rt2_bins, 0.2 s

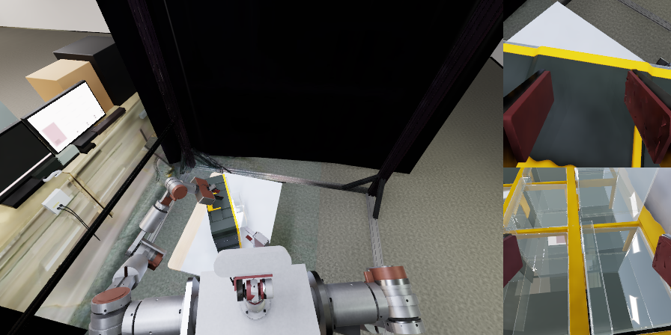R 502 22 103, 73 68 -9, -10 -2 -99, 83. L 615 166 370, 26 -63 -73, -92 -39 0, 45. Camera -121 0 1387, 67 -2 -74, -6 -100 -3

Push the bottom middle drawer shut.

0 128 127 129 128 128 128 0 128 128 128 128 128 128 114
